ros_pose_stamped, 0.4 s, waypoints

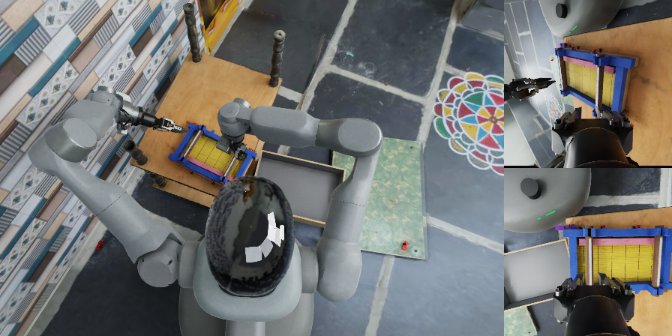R 414 93 474, 3 4 -100, 36 93 5, 31. L 488 298 493, 9 -77 -63, 25 63 -73, 30. Camera -41 0 1533, 36 2 -93, 9 -100 2
right_pose: {position: {x: 0.4142, y: 0.0932, z: 0.4737}, orientation: {x: 0.182, y: 0.983, z: 0.023, w: 0.012}}
right_gripper: {position: 0.0306}
left_pose: {position: {x: 0.4876, y: 0.2976, z: 0.4929}, orientation: {x: 0.094, y: 0.898, z: -0.419, w: 0.093}}
left_gripper: {position: 0.0303}

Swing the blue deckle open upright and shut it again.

right_pose: {position: {x: 0.4130, y: 0.0804, z: 0.4722}, orientation: {x: 0.184, y: 0.978, z: 0.092, w: 0.032}}
right_gripper: {position: 0.0314}
left_pose: {position: {x: 0.4385, y: 0.2939, z: 0.5190}, orientation: {x: 0.065, y: 0.893, z: -0.424, w: 0.132}}
left_gripper: {position: 0.0305}
